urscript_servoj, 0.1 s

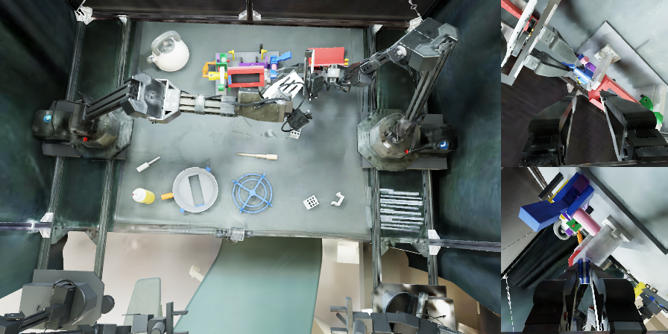R joints -48 18 58 -45 -69 -34, 187 -107 86, 9 97 -20, -72 -7 -69, 9. L joints -1 48 -46 41 90 41, 132 -88 142, 66 -1 -76, -54 70 -48, 29. Camera -291 -28 1016, 18 0 -98, 4 -100 0
servoj([-0.8387, 0.3132, 1.0057, -0.7804, -1.1999, -0.5895]) # right
rq_move(219) # right
servoj([-0.0238, 0.8356, -0.8062, 0.7128, 1.5649, 0.7232]) # left
rq_move(140) # left

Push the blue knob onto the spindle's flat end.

rq_move(159) # right
